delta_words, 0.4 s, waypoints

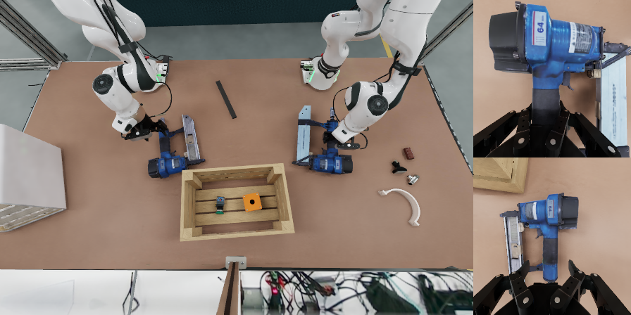R -403 818 403, 8 99 -6, -96 6 -26, 88. L 471 884 404, 1 100 7, -100 1 8, 55. Camera 937, -2 94 34, 100 2 0

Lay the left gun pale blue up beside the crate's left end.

R right 0 tipaway 0 close 1 L left 63 up 8 near 53 ccw 12 close 40
